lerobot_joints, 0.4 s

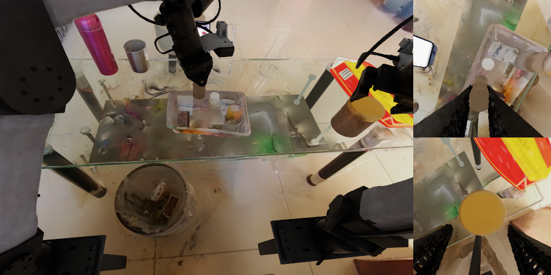R joints -36 89 66 -51 -2 -7, 273 -467 122, 25 -13 -96, -49 -87 -1, 93. L joints -37 132 123 -68 10 33, 387 -41 113, 8 -26 -96, -95 -32 1, 27. Camera -23 -9 458, 54 -8 -84, -8 -100 4
{"right_j1.pos": -35.6, "right_j2.pos": 88.6, "right_j3.pos": 66.4, "right_j4.pos": -51.4, "right_j5.pos": -2.2, "right_j6.pos": -6.5, "right_grip.pos": 99, "left_j1.pos": -36.9, "left_j2.pos": 131.6, "left_j3.pos": 122.8, "left_j4.pos": -67.7, "left_j5.pos": 9.6, "left_j6.pos": 33.1, "left_grip.pos": 28}

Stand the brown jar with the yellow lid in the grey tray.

{"right_j1.pos": -36.0, "right_j2.pos": 89.3, "right_j3.pos": 63.4, "right_j4.pos": -46.1, "right_j5.pos": -2.5, "right_j6.pos": -6.8, "right_grip.pos": 100, "left_j1.pos": -37.3, "left_j2.pos": 131.6, "left_j3.pos": 120.5, "left_j4.pos": -64.0, "left_j5.pos": 9.6, "left_j6.pos": 33.1, "left_grip.pos": 17}
